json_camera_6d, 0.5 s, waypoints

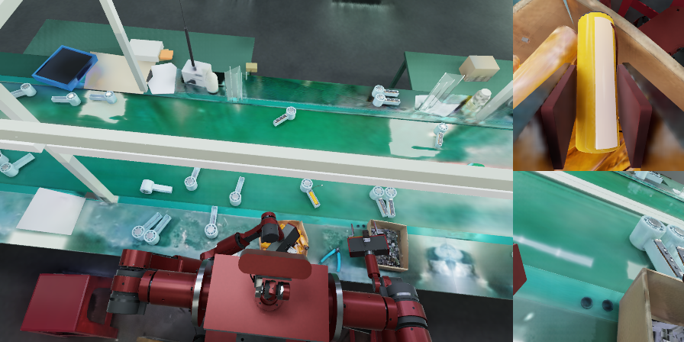R 490 254 1354, 10 -64 76, 95 -16 -26, 92. L 152 379 1308, 37 69 62, -64 67 -37, 21. Camera 1406, 2 -47 -88
{"right": {"position": [0.490, 0.254, 1.354], "rotation": [-0.287, -0.749, -0.597, 0.953, -0.156, -0.261], "gripper": 0.092}, "left": {"position": [0.152, 0.379, 1.308], "rotation": [0.675, 0.262, -0.690, -0.639, 0.675, -0.369], "gripper": 0.021}}

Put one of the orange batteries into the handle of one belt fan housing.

{"right": {"position": [0.490, 0.254, 1.354], "rotation": [-0.286, -0.749, -0.597, 0.953, -0.156, -0.261], "gripper": 0.092}, "left": {"position": [0.134, 0.336, 1.264], "rotation": [0.716, 0.217, -0.664, -0.579, 0.717, -0.389], "gripper": 0.011}}
